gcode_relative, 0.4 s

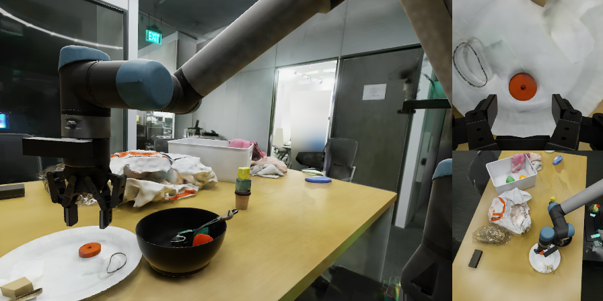R 547 329 71, 0 0 -100, 80 60 0, 54. Camera 103 481 271, 62 -77 -13, -77 -63 7

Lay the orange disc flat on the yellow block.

G91 G1 X-0.5 Y-0.6 Z-10.4 A0.0 B0.0 C0.0 S54.1
